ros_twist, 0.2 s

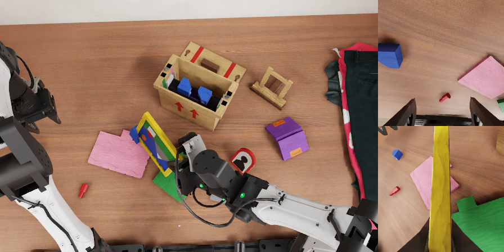R 223 64 115, 46 68 -56, 56 -72 -41, 12. L 337 392 117, -22 -14 -97, 36 -93 5, 56. Camera 24 31 896, 36 -1 -93, -4 -100 0

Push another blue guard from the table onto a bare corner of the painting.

right_twist: {linear: {x: 0.000, y: 0.001, z: -0.004}, angular: {x: 0.00, y: 0.00, z: 0.00}}
right_gripper: {position: 0.000}
left_twist: {linear: {x: 0.005, y: 0.095, z: -0.029}, angular: {x: 0.02, y: 0.01, z: -0.11}}
left_gripper: {position: 0.056}
